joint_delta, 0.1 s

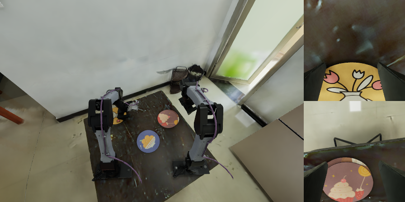R joints 1 106 87 -63 25 71, 365 -262 107, 12 -42 -90, -95 -31 1, 85. L joints 0 120 86 -58 22 94, 384 197 17, -3 -37 -93, -100 8 0, 86. Camera -117 13 827, 62 -3 -79, -4 -100 1

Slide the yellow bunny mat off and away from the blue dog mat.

R503498493504502508498 L500500500500500500501
